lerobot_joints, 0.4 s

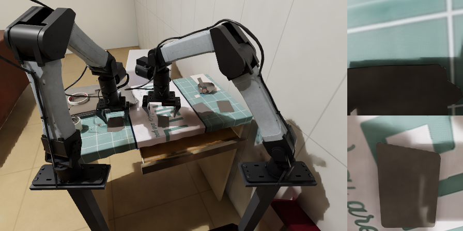R joints 53 130 106 -65 0 53, 265 47 45, 1 2 -100, 1 -100 -2, 97. L joints -15 100 54 -44 0 -25, 272 237 13, 0 0 -100, 17 -99 0, 78. Camera -353 16 521, 79 -2 -62, -2 -100 1
{"right_j1.pos": 53.2, "right_j2.pos": 130.1, "right_j3.pos": 105.9, "right_j4.pos": -64.6, "right_j5.pos": -0.4, "right_j6.pos": 52.9, "right_grip.pos": 99, "left_j1.pos": -14.6, "left_j2.pos": 100.5, "left_j3.pos": 54.3, "left_j4.pos": -43.6, "left_j5.pos": 0.1, "left_j6.pos": -24.5, "left_grip.pos": 79}

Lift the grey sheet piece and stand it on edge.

{"right_j1.pos": 43.9, "right_j2.pos": 115.6, "right_j3.pos": 87.8, "right_j4.pos": -48.8, "right_j5.pos": -14.1, "right_j6.pos": 45.1, "right_grip.pos": 100, "left_j1.pos": -14.2, "left_j2.pos": 98.9, "left_j3.pos": 57.9, "left_j4.pos": -48.2, "left_j5.pos": 3.6, "left_j6.pos": -23.6, "left_grip.pos": 64}
